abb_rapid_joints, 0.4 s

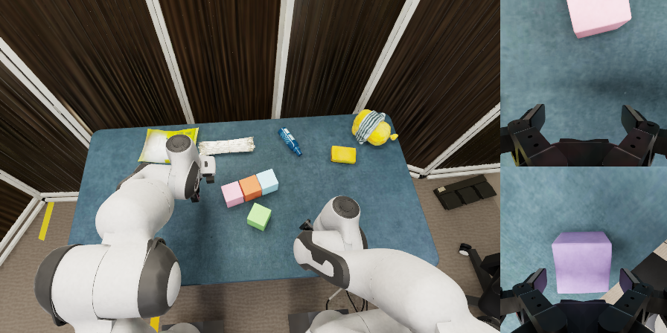R joints 8 -20 -6 -175 5 151 3, 278 -227 87, -6 8 -100, -76 -64 0, 85. L joints -11 11 3 -133 1 145 35, 519 183 110, 1 2 -100, -100 -3 -2, 85. Camera 67 -1 1129, 46 -2 -89, -8 -100 -2
T_ROB_R: MoveAbsJ [7.9,-20.3,-5.9,-174.9,5.0,151.2,2.7], vmax, fine, tool0;
T_ROB_R: g_MoveTo 84.7;
T_ROB_L: MoveAbsJ [-10.8,11.1,3.1,-133.3,1.1,145.0,34.5], vmax, fine, tool0;
T_ROB_L: g_MoveTo 84.6;

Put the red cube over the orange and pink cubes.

T_ROB_R: MoveAbsJ [8.5,-20.2,-6.5,-175.0,5.8,151.4,1.5], vmax, fine, tool0;
T_ROB_R: g_MoveTo 85.0;
T_ROB_L: MoveAbsJ [-3.9,7.9,4.9,-137.1,-0.8,145.1,56.9], vmax, fine, tool0;
T_ROB_L: g_MoveTo 84.5;
